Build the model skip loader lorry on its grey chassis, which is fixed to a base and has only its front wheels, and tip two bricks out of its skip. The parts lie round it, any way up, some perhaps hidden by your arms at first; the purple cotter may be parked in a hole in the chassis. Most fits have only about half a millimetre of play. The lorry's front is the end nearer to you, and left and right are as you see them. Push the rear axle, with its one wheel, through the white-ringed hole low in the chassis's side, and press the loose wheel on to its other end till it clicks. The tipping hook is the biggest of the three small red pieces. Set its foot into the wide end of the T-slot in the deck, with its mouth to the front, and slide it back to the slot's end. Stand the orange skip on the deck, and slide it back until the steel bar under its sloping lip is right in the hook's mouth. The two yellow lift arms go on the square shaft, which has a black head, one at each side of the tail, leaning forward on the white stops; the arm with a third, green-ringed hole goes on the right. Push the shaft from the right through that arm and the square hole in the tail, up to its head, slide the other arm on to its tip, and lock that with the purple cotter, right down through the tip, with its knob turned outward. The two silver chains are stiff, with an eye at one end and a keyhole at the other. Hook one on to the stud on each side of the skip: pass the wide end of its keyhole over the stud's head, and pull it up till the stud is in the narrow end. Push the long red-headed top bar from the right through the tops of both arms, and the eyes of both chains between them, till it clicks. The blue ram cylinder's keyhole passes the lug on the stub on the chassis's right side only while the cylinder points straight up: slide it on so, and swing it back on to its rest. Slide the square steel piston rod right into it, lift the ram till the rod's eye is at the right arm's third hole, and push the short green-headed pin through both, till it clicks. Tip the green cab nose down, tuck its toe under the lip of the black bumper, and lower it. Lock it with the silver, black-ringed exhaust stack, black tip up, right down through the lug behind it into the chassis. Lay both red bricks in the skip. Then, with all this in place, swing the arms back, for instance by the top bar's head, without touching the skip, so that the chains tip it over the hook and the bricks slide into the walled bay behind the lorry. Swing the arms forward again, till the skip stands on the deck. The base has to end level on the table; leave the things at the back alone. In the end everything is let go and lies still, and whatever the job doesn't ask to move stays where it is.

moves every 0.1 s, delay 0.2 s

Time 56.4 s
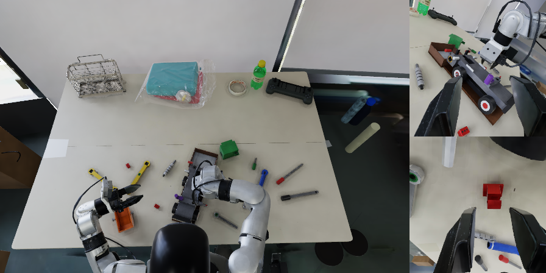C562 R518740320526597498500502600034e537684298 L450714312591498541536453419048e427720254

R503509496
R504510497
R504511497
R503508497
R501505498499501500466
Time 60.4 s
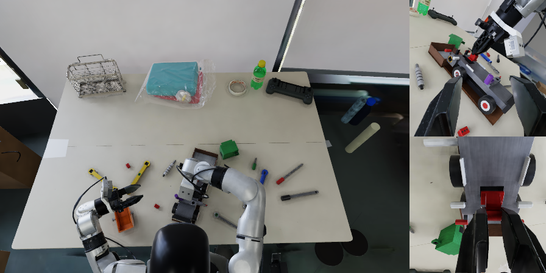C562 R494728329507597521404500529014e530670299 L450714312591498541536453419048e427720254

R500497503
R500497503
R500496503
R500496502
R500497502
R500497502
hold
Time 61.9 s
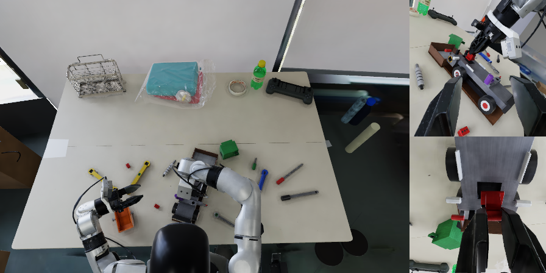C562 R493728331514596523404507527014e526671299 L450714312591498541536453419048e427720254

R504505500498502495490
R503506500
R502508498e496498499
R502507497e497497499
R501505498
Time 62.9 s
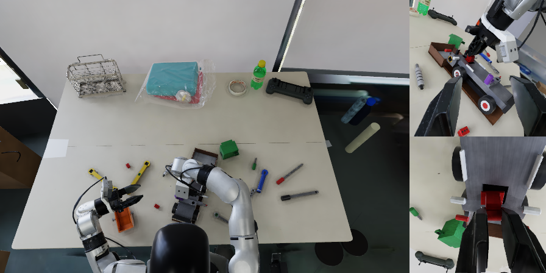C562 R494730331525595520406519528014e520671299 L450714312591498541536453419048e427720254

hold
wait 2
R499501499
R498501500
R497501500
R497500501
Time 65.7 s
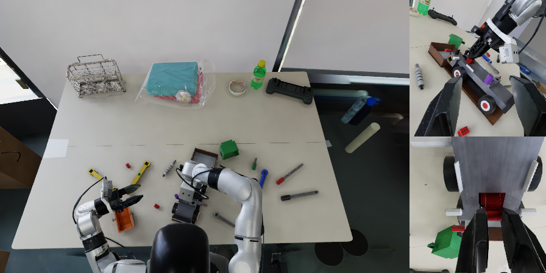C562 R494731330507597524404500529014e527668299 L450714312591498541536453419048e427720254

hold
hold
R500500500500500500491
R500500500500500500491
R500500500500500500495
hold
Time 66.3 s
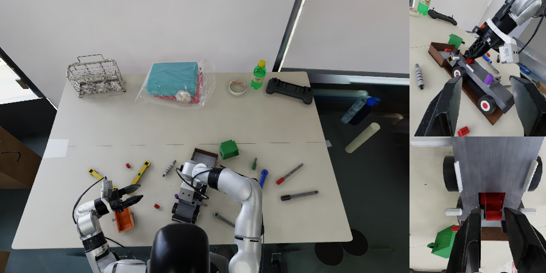C562 R494731330507597524404500529020e528668299 L450714312591498541536453419048e427720254

hold
hold
R500500500500500500482
R500500500500500500482
R500500500500500500487
R500500500500500500487
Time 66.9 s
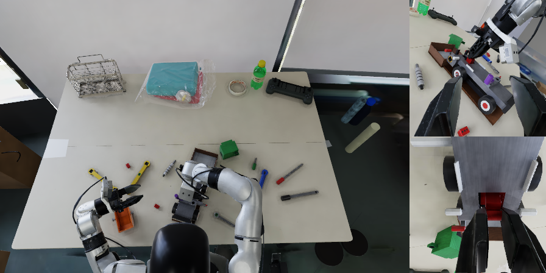C562 R494731330507597524404500529014e528668299 L450714312591498541536453419048e427720254

R500500500500500500487
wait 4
R501500502
R501499504
R502500505
R502500505
R502501505
R502501506
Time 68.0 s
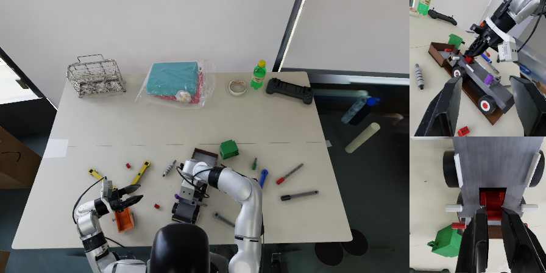C562 R495731331507597524404500529014e527668299 L450714312591498541536453419048e427720254

R502500506
R502500506
R502500506
R502500506
R502500506
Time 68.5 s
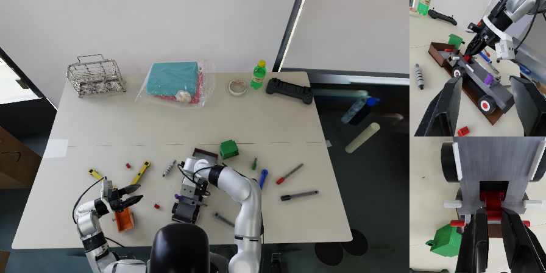C562 R495731333507597524404500529014e527669299 L450714312591498541536453419048e427720254

R502500506
R501500504
R500500502
hold
hold
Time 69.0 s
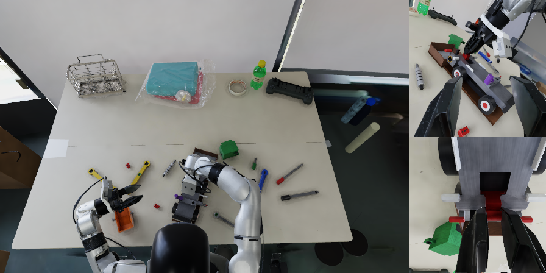C562 R496731335507597524404500529014e527670299 L450714312591498541536453419048e427720254

R500500501501500501514
R500500501501500501509
R500500501500500500506
R501500500
hold
hold
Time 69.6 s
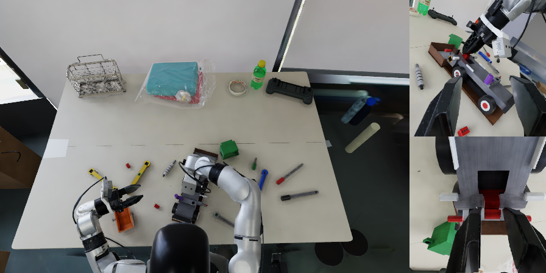C562 R496731336506597525404499529023e527669299 L450714312591498541536453419048e427719254

R500489496 L499503497504505507500
R500477493499501501500 L497505494508509513500
R508474489491514511500 L495508489514516522500
R516479486482527521500 L495510487518520526500
R524485484475539530500 L492514483524526534524
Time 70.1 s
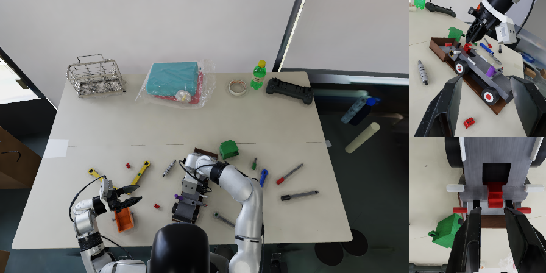C562 R497727335507597524405499531023e530667298 L448715311593508535535463414048e423715254

R525487484472543534500 L491517481527530539524
R526486485471545536500 L489518479529532543514
R525485487471545536500 L488518480530532543500
R524483488472545536500 L486518481531532545500
R525482489472546536500 L483515483531532547500e490461484
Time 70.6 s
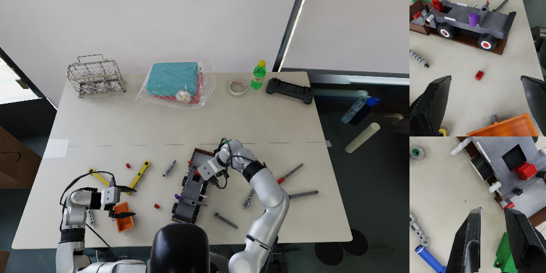C562 R512721329470595492446490584023e547669293 L444722302583556507503508400071e412698252

R525481490472546537500 L483512486533532547500e492456480
R526481492472546537500 L486511486532534546500
R527481493473546537500 L488509490534534544500
R529480494473546537500 L485505495536533545500
R527481494475543535500 L483503498533529541500
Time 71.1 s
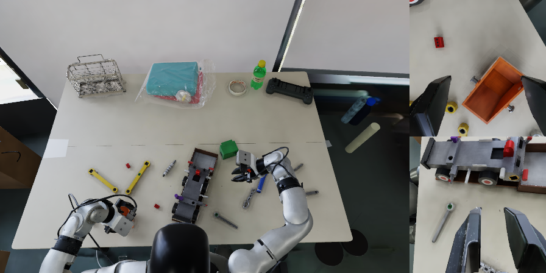C562 R527716325422563498516523596023e562674281 L437732290529596507441523423071e409686244

R525483496476540532500 L483501499528524537500e506510472
R520486497481532526500 L486500500521517529500e506506478
R516490498485526521500e507502479 L490500500516513522500
R508495499491515513500e504504487 L493499502510507512500
R502492502498506507500 L495500500504503506500
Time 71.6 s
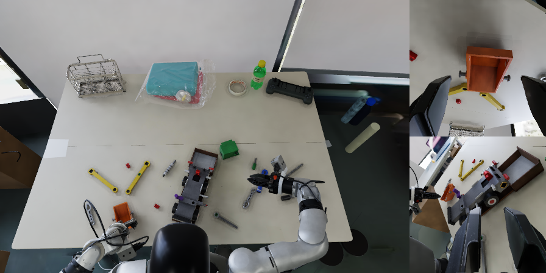C562 R540710322411531534546567558023e569674269 L432734287487590540409505459071e412690232

R498489505503501503500 L497500501
R500496502 L497500501
R500498501 L497501500
L497501499
L497501500
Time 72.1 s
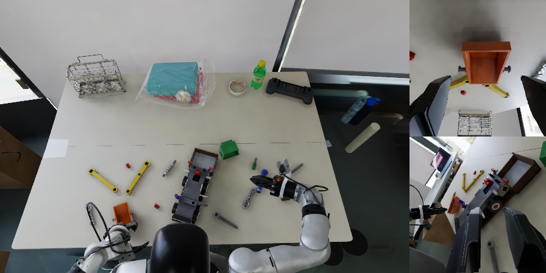C562 R541709322412526539545574551023e570675266 L431734288482587547406500465071e413692230

L498501500
hold
hold
hold
hold
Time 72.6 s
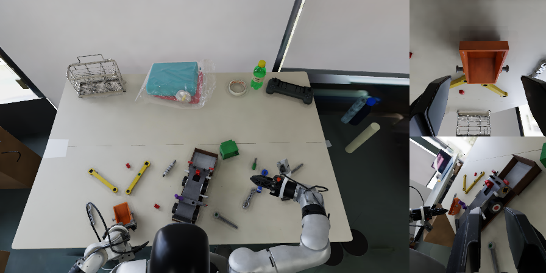C562 R541709322412526540545574551023e570675266 L431734288481586547407499464071e413692230

L499510505
L498517510
L498516508
L498516506499499500500
L498515506
L498514507
L499512505
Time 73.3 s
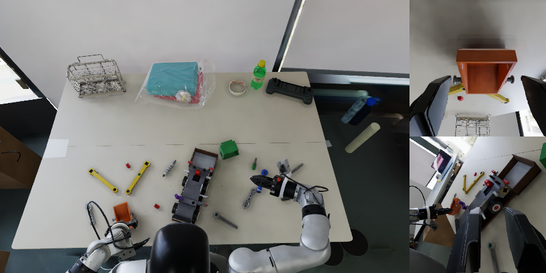C562 R541709322412526540545574551023e570675266 L430740291481587546407500463071e413695232

L499508504
L499506504
L499506504e503509501
L500506505e504510501
L499507504
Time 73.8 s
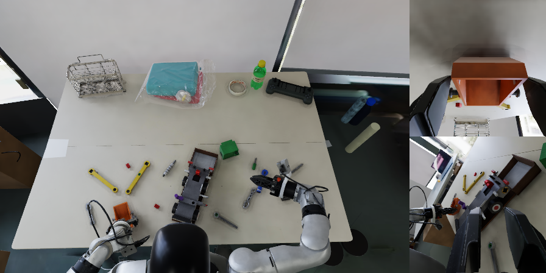C562 R541709322412526540545574551023e570675266 L429745293481587546407500462071e413698234

L499504502
L500502501500501500460
L501499501500501500460
L501499501501501500460
L500498501501501500460
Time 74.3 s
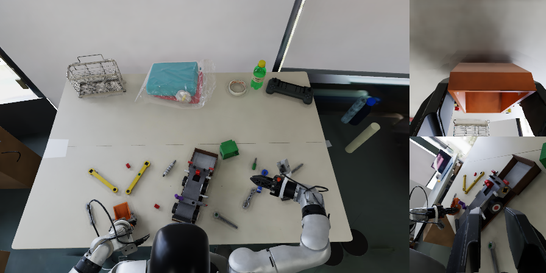C562 R541709322412526540545574551023e570675266 L429747294481587545407500462055e414700234

L500498501501501500460
L500499501500501500460
hold
L500499502
hold
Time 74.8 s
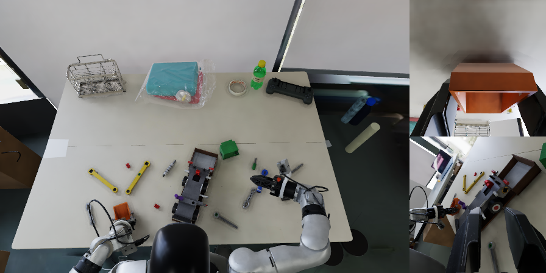C562 R541709322412526540545574551023e570675266 L429747294482587546407500463052e414700234

hold
hold
hold
L500489500
L500478500
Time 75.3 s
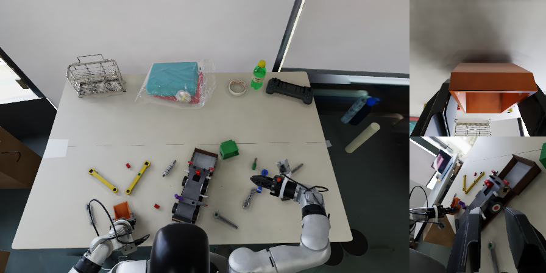C562 R541709322412526540545574551023e570675266 L429747294482587546407500463052e414700235

L509467511501503500490
L517463521501504499490
L524467526500506499490
L527477521497507498490
L529484518495507499490
